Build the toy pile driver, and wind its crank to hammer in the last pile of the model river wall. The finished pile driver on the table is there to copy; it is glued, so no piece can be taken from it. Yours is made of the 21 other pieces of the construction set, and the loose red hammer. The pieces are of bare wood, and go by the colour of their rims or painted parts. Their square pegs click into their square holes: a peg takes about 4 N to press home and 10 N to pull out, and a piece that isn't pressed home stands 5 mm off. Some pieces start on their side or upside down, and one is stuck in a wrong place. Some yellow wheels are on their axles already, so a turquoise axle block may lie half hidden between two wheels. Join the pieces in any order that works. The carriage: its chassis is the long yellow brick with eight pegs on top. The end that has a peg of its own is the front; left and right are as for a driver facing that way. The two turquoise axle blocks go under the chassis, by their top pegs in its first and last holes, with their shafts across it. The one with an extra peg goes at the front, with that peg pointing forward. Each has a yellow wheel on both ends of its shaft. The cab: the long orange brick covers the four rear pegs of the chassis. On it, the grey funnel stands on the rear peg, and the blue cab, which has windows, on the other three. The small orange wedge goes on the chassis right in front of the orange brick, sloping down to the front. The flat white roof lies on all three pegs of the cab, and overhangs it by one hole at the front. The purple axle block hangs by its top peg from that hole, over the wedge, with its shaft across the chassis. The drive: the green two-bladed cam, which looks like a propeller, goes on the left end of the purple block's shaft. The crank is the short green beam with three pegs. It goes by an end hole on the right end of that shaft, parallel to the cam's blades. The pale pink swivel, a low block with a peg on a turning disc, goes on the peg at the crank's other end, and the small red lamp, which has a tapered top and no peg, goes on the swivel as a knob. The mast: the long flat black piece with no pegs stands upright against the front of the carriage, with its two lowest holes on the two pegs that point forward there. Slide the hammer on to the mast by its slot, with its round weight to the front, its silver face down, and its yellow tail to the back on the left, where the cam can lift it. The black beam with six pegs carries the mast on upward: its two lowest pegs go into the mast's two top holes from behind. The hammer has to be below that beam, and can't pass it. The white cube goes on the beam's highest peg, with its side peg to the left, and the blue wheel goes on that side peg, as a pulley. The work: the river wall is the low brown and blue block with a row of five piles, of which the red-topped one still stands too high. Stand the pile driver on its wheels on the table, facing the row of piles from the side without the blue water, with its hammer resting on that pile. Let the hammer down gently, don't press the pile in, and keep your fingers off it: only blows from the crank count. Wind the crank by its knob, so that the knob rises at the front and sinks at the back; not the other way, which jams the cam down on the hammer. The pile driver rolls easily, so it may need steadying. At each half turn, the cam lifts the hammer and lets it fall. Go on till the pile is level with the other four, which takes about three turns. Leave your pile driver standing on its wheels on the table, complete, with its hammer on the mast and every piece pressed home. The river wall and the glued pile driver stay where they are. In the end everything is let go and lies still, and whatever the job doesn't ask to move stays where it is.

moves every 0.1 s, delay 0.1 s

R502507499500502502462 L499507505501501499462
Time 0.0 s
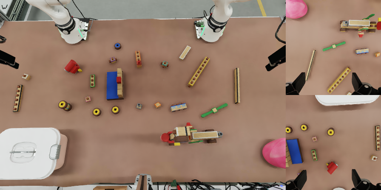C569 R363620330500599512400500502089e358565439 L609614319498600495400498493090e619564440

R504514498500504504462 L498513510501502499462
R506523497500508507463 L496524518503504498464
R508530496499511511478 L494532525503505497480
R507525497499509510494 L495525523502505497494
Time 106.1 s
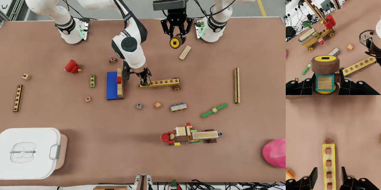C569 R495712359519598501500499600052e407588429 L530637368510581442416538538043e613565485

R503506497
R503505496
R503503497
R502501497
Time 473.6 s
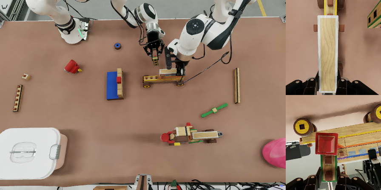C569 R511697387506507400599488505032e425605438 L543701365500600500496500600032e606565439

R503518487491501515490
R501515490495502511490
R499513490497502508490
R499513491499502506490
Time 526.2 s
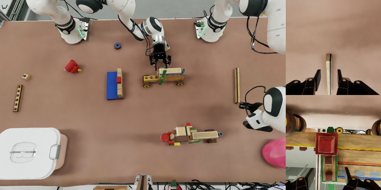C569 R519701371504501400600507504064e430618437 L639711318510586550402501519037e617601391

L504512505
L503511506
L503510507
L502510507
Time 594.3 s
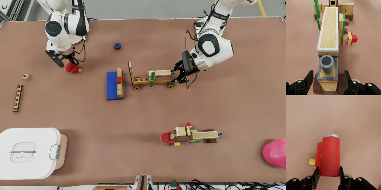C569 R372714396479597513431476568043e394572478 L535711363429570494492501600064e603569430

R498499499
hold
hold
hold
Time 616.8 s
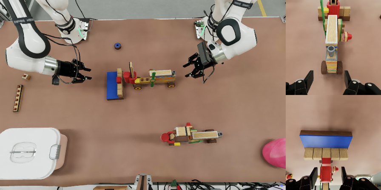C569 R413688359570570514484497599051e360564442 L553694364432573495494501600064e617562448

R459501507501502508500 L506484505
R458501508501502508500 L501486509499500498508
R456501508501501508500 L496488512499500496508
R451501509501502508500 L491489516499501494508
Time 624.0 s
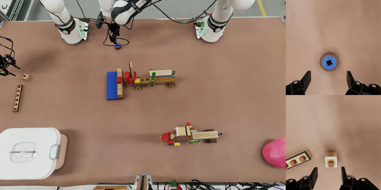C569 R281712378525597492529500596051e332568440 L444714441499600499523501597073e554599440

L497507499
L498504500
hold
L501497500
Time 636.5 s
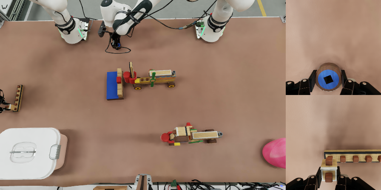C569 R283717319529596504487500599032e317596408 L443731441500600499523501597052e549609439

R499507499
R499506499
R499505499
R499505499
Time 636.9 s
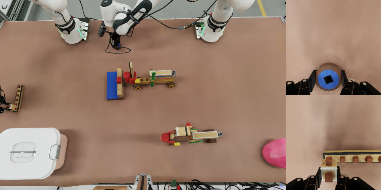C569 R283718319529596504487500599032e317597408 L443731441500600499523501597052e549609439

R499505499
R499505499
R499505499
R500504499
R500502500
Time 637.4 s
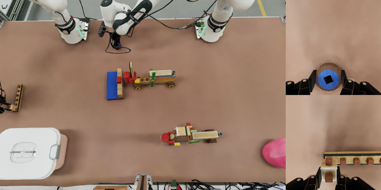C569 R283719319528596503487500599032e317597408 L443731441500600499523501597052e549609439

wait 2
R500500500
hold
R500501500
R500502500
R500503500
R500503500
R500504500
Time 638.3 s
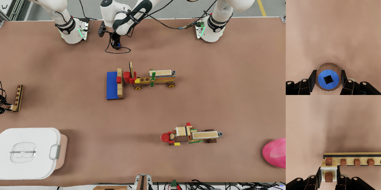C569 R283720319528596503487501599032e317597408 L443731441500600499523501597052e549609439

R500504500
R500504500
R500503500
R500503500
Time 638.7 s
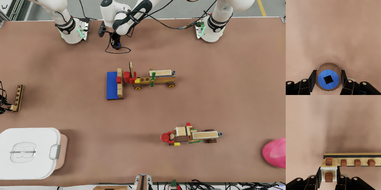C569 R283721319528596503487501599032e317598408 L443731441500600499523501597052e549609439

R500502500
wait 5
R500501499
R500501499499501500490
R501506501500501499490
R503511504
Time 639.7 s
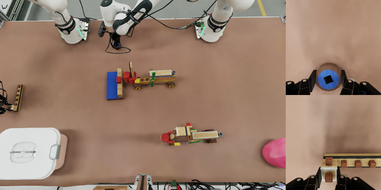C569 R282722319528596503487501599032e316598408 L443731441500600499523501597052e549609439

R504515506501501498490
R505518507502501498490
R506518507
R506516507
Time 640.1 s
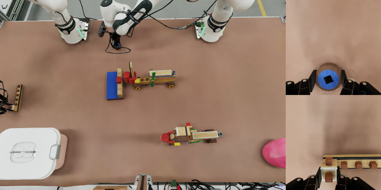C569 R283723319529596503487501599032e316599407 L443731441500600499523501597052e549609439

R505515506
R503507502500500499490
R501498498499501500490
R501498498
R501499498
R501499498
R501499498
R501499498
R501499498
R501499498
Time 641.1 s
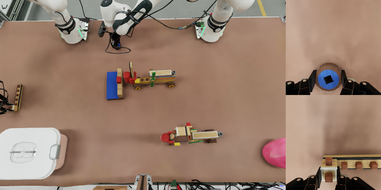C569 R282723319528596503487501599032e316599407 L443731441500600499523501597052e549609439

R502499499
R502499499
R502499500
R502499500
R502499500
R502499500
R502494500 L500495500
R502489500 L500490500
R502479500 L500481500
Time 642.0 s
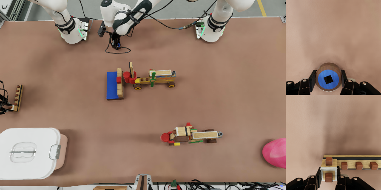C569 R282723319528596502487501599032e316598408 L442731441500600499523501597052e549609439

R502469501 L501473500
R504466503499497499490 L503469499501497501490
R506466506497494499490 L505467498502494501490
R511467509495490499490 L509464494504488503490
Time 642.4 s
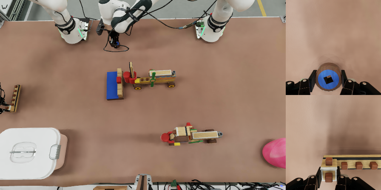C569 R282717317527596500487503599032e317596409 L440726441499600499523501597052e550608439

R514468512493487499490 L512461491505483504490
R517469513493486499490 L516458485507479505490
R519470514492486500490 L519454481507476506490
R515477512494490500490 L518463485506481504490
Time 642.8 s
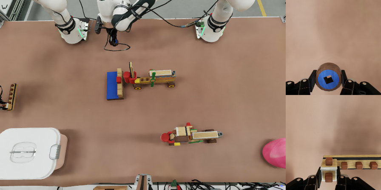C569 R285709318527596497476510597032e319590413 L440717438495600503509497600052e553602438

R516479512494490500490 L520463483506481504490
R517479512494490500490 L520463483507480504490
R515481510495491500490 L518467485506481504490
R516479511494491501490 L519465481506481504490
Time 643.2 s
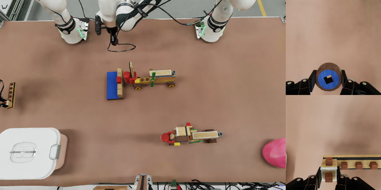C569 R290704320527596494467515593032e323584418 L441706431490599508492491599052e559595435

R517478511494490501490 L519463478507480504490
R517479511494491501490 L518464480506481504490
R519478512494491501490 L519462477507480504490
R519478512494490501490 L519461476507479503490
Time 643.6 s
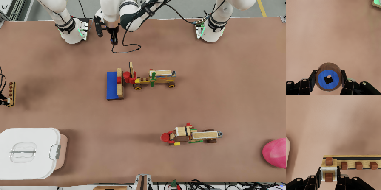C569 R295699322527596491459520589032e326579422 L443697424485598512476485596052e565590433

R519479512494491501490 L519463477507480503490
R520478512494490502490 L520462476507480502490
R521478512494490502490 L521462475508480501490
R521478512494490502490 L521463477508481501490
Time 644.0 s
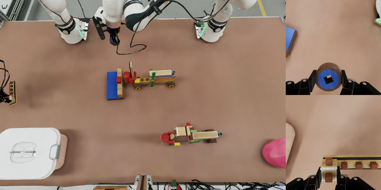C569 R301695324527596488451524584032e331574427 L445686415479597515461477589052e570586431

R522477512493490502490 L521462475509481501490
R522477513493490502490 L520461475509480501490
R522478513493490502490 L519462475509480501490
R523477513494490502490 L517461474509480501490
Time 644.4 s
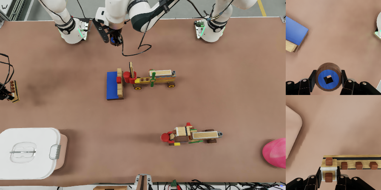C569 R308691327526595485443528578032e336570432 L448676407475595519447470579052e575582430

R525477513493490503490 L515460474510480501490
R524477512493490503490 L514462475510481500490
R526477513493489503490 L513461473510481500490
R527476514493489503490 L513461472511480500490
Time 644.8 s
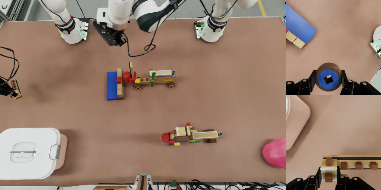C569 R315686330526595482436531570032e343566437 L451666398471593523435463566052e579580429

R526477512493490503490 L512464474510481500490
R529476512492489504490 L512463473511481500490
R532475513492488504490 L512462471512480500490
R530476511492489504490 L511466475511482500490
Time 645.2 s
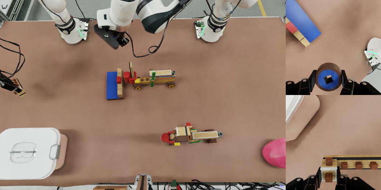C569 R323682333526594479429533562032e351564444 L453656389466590527425457551052e581580427

R534475513492488504490 L510466473512481500490
R538473514491487505490 L509465472513479500490
R532476511492489504490 L507472478511482500490
R535476512491488505490 L505473478512482500490
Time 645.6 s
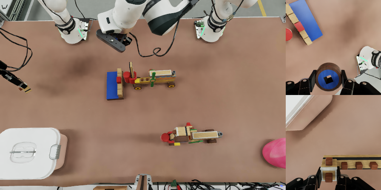C569 R332678337525594476422534552032e359562451 L456647381462587530418453533052e583580425

R538475513491487505490 L503475478514481499490
R534477511492488504490 L502479482513484499490
R537476512491488505490 L499482481514483500490
R540475513490487505490 L496485481515482500490
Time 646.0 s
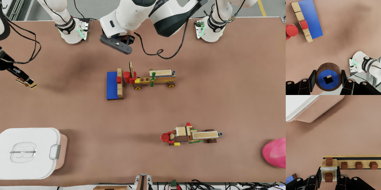C569 R342674341524593473415534541032e367562459 L458639376458585533414451516052e584580423

R537477511491488504490e519505541 L495489484513484500490
R540476513491487505490e518507545 L494493488513485500490
R543475513490486505490 L493496491513486500490
R540476512490487504490 L493498494512487500490
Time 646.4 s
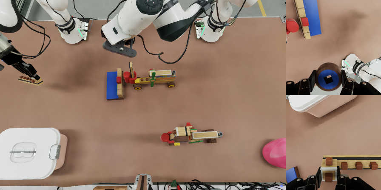C569 R352671345522593470410531529032e373563469 L457636372454581536413451499052e584582420

R542476514490487504490 L493501496510489500490
R544476515490486505490 L493504498509491500490
R544476514490486505490 L492505499507492500490
R547476515490486506490 L491507500505493500490
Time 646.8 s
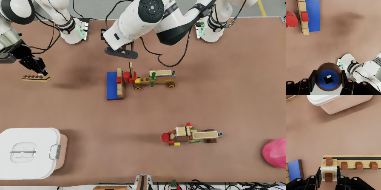C569 R364667349521591465405527515032e377566481 L455638372452578540413452488052e583583419

R549477516489485506490 L489508501504494500490
R550477516489485506490 L488509502503494501490
R551477517489484506490 L489507501502495501490
R552478518489484506490 L491504500502495501490
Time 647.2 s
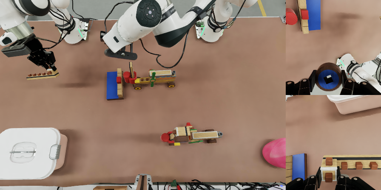C569 R377665354519590461402521501032e379570492 L453640373451578540413453486052e582584418

R553478518489484506490 L494502499502495501490
R542480514491487505490 L496500498502495501490
R542481514491487505490 L496500497502495501490
R544481514491487505490 L497500497502495501490
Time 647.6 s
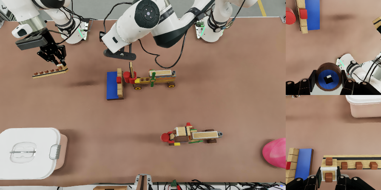C569 R387662358518589457402515489032e380574501 L453640373451577540413453486052e582585418

R551481516490486506490 L498501498501496500490
R544482514492488504490 L500502499
R545482516492488504490
R546481517492488505490
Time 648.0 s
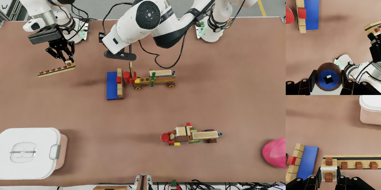C569 R399661362517587453403506477032e379578508 L452641373449576540414452482052e582585418

R552481518491487505490
R545482516492489504490 L502498501
R547482517492489504490 L502498501
R549481518492489505490 L502498501
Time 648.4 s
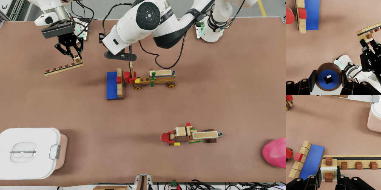C569 R409659365516585450405498468032e378581513 L452641373449576540414453481052e582585418

R554481520492488505490 L502498501
R547481517493490504490 L502498501
R549478518493490504490 L502498501
R550477518493489505490
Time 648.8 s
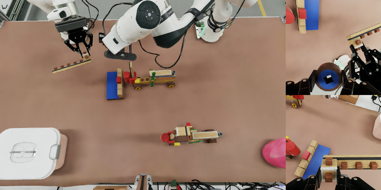C569 R420658370515582445410489459032e377585517 L452640373449577539414452482052e582584419

R553476519493489506490
R546478517494491505490
R541478516495492505490
R535479514496493505490
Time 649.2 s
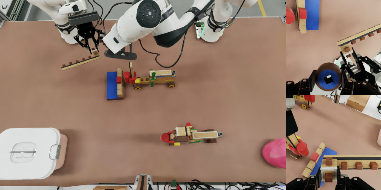C569 R430656373515580442413483453032e378588519 L452640373449577539414453482052e582584419

R533479514496493504490
R531480514497494504490
R528481513497495504490
R522483512498496503490
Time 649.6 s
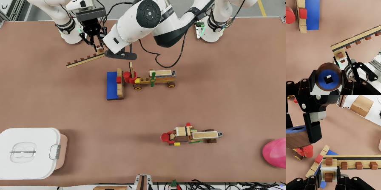C569 R437654375516579441416478449032e378589521 L452641373449577539414453482052e582584419

R519483511498497503490
R517483511499497502490
R518483511499497503490
R519483512499497503490e501509508
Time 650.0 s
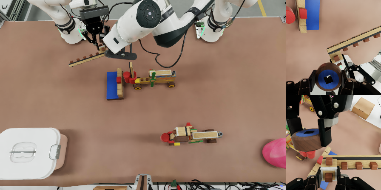C569 R440653376516578440418476448032e379590521 L452641373449577539414453482052e582584419

R520483512499497503490
R518483511499498503490
R514484509499498502490
R511485507
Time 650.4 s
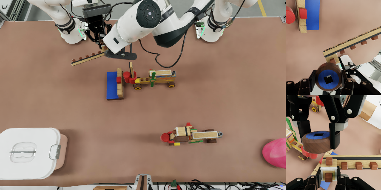C569 R442652377516578440419475447032e379590522 L452641373449577539414453482052e582584419

R509486506
R509486506
R509486506
R508487506
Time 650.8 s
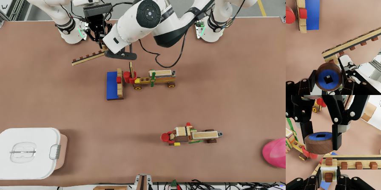C569 R444651378516578440420475446032e379591522 L452641373449577539414453482052e582584419

R505490504
R502494502
R499498500
hold
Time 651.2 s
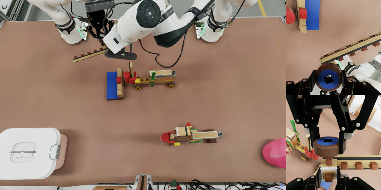C569 R445649379516578439420474446032e379592523 L452641373449577539414453482052e582584419

R499501499
R499502499
R500502500
R500502500
R500502500
R500502500
R500502500
R500502500
R501502500 L498500501
R501502500 L496501502500500499490
R501502500 L495502503
L494504504
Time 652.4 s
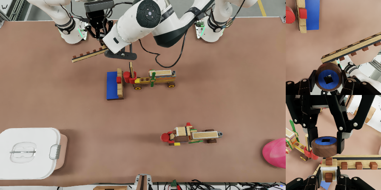C569 R445649379515578439420474446032e379592523 L452640373449577539414453481052e582584419

R501501500 L493506504
R502501500 L493507503
L493508502
L493509501
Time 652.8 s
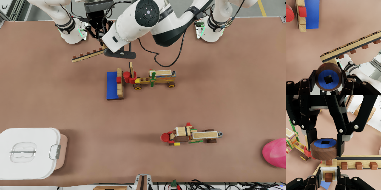C569 R444649379515578439420474446032e379592523 L451640374450577540414453482052e582584419

L494509500
R502499500 L494509499
R502499500 L494509499
R502499500 L494509499
R502499500 L494510499
L494509498
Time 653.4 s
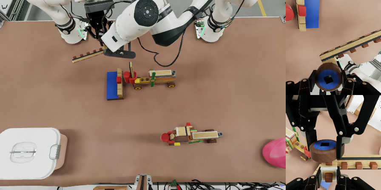C569 R444649378515578439420474446032e379592523 L451641375450577540414453482052e581584419

L495507497
L496504497
L498501497
L499498498
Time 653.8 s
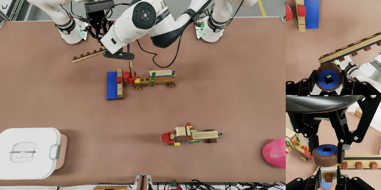C569 R445649379516578439420474446032e379592523 L450643375450577540413453481052e581585419

L499498499
hold
hold
L499502501
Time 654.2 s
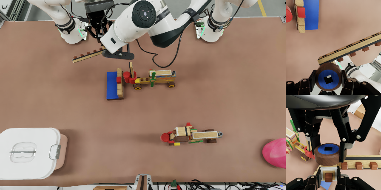C569 R445649379516578439420474446032e378592523 L449643375450577539414453482052e580585419

L499502501
L498503501
L498502501
L498502501
L498502501
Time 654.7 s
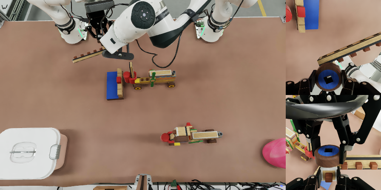C569 R445649379516578439420474446032e378592523 L449644375450577539413454482052e580585419

L498502501
L498502501
L498502501
L498502501
L498501501
L498501501
L499501501
L499501501
hold
R500498500
R500498500
R500498500
R500498500
R500498500
R500498500 L500499501
R500498500 L501498500
R500498500 L502498499
R500498500 L504497498
R500498500 L504498498501499500490
R500498500 L504499498
R500498500 L504499498
R500498500 L504499498
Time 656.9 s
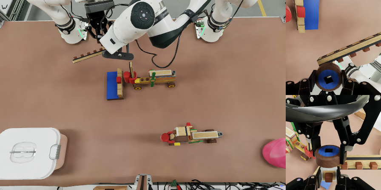C569 R445649379515578440420474446032e378592523 L449644375450577539413454481052e580586419

R500498500 L504499498
R500498500 L504500498
L504500499
L503500500
L503500500
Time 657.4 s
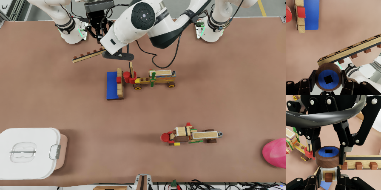C569 R445648378516578439420474446032e378592523 L449644375450577539413454481052e580586419

R498503501 L503499499
R498503501 L503499499
R498503501 L503500499
R498503501 L502500500
R498503501 L502500500
R498503501 L502501500
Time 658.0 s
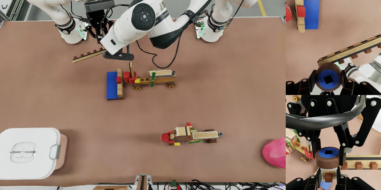C569 R445648378516578439420474446032e378592523 L449644375450577540414454480052e580586419

R498503501
R498502501 L501501500
R498502501 L501502500
R499501500 L500502501
hold
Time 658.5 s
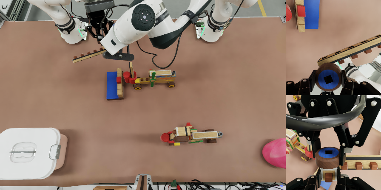C569 R445649379516578440420474446032e378592523 L449645375450577540414454480052e580586419

L500502501
hold
hold
hold
